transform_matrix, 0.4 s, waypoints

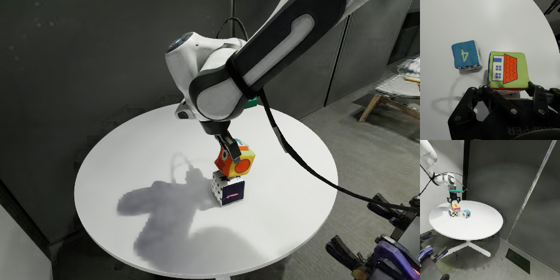R 596 197 148, -6 -35 -93, -98 21 -2, 71. Camera 197 529 549, 69 -45 -56, -57 -82 -5
matrix: -0.201 -0.978 -0.060 0.596 -0.913 0.209 -0.350 0.197 0.355 -0.016 -0.935 0.148; gripper: 0.071

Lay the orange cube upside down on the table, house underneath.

matrix: -0.081 -0.997 0.014 0.562 -0.980 0.082 0.182 0.092 -0.182 0.001 -0.983 0.152; gripper: 0.032
